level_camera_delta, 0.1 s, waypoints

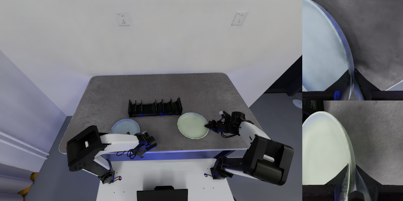R 348 722 377, -52 72 46, 78 62 -10, 7. L -134 769 287, -36 80 47, 45 60 -66, 4. Camera 799, -1 77 64, 100 2 0

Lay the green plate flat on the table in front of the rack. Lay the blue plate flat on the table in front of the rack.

R506554497506492509493 L499508504503499501496
